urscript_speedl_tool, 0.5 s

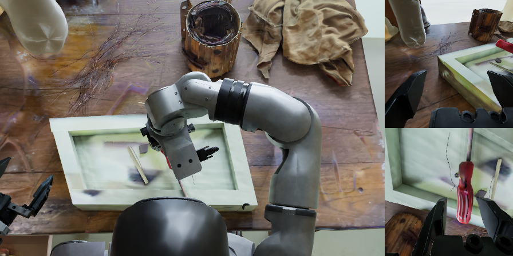R -29 738 235, -1 100 4, -91 1 -42, 39. L -277 722 173, 38 27 88, 92 -4 -39, 81. Camera 857, 2 94 33, 100 -2 0

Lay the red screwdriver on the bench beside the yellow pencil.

speedl(in_tool([-0.004, 0.007, 0.000, 0.00, 0.00, -0.01]), a=5) # right
rq_move(133) # right
speedl(in_tool([0.000, 0.000, 0.000, 0.00, 0.00, 0.00]), a=5) # left
rq_move(0) # left
